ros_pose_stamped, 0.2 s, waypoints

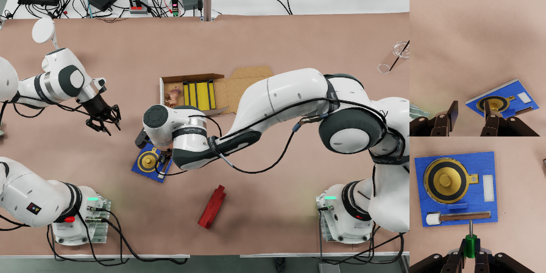R 181 154 104, 1 2 -100, 90 -43 0, 16. L 279 399 112, -44 -28 -85, 52 -85 1, 40. Camera -91 14 1037, 34 1 -94, 0 -100 -1
right_pose: {position: {x: 0.1809, y: 0.1538, z: 0.1041}, orientation: {x: -0.845, y: -0.534, z: -0.010, w: 0.008}}
right_gripper: {position: 0.0157}
left_pose: {position: {x: 0.2790, y: 0.3995, z: 0.1125}, orientation: {x: 0.927, y: 0.258, z: -0.259, w: 0.080}}
left_gripper: {position: 0.0404}

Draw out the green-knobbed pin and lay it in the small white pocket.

right_pose: {position: {x: 0.2111, y: 0.1770, z: 0.0700}, orientation: {x: -0.843, y: -0.537, z: 0.002, w: -0.002}}
right_gripper: {position: 0.0003}
left_pose: {position: {x: 0.2833, y: 0.4225, z: 0.1255}, orientation: {x: 0.920, y: 0.293, z: -0.248, w: 0.076}}
left_gripper: {position: 0.0400}
